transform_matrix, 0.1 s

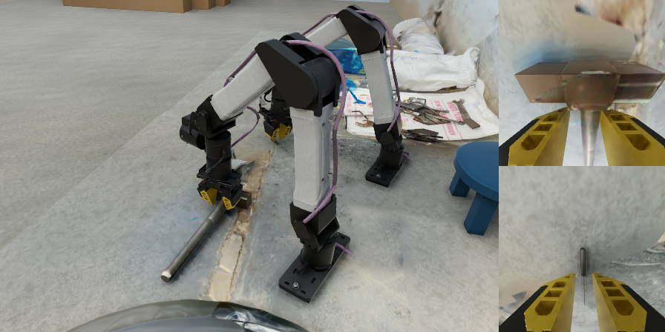R 347 -171 28, 2 2 -100, -44 -90 -2, 23. L 274 207 27, 1 -1 -100, -98 -19 -1, 38. Camera -194 741 583, 49 -69 -54, -81 -58 0
right matrix: 0.897 -0.441 0.024 0.347 -0.442 -0.897 0.016 -0.171 0.015 -0.025 -1.000 0.028; gripper: 0.023
left matrix: 0.189 -0.982 0.008 0.274 -0.982 -0.189 -0.007 0.207 0.008 -0.006 -1.000 0.027; gripper: 0.038

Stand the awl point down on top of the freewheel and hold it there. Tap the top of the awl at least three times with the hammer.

right matrix: 0.897 -0.442 -0.011 0.340 -0.442 -0.897 0.004 -0.172 -0.012 0.001 -1.000 0.019; gripper: 0.034
left matrix: 0.189 -0.982 -0.016 0.264 -0.982 -0.189 0.002 0.209 -0.005 0.015 -1.000 0.026; gripper: 0.048
